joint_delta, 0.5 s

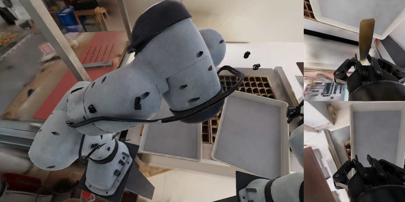R joints -61 58 30 -111 -56 141 17, 458 -547 197, -17 2 -98, 16 99 0, 42. L joints -86 56 63 -135 -39 132 -107, 414 282 345, -20 46 -86, -91 -41 -1, 43. Camera -118 -8 1012, 55 28 -79, 29 -95 -13

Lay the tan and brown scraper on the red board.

R500500500500500500500499 L573483594550571448571459
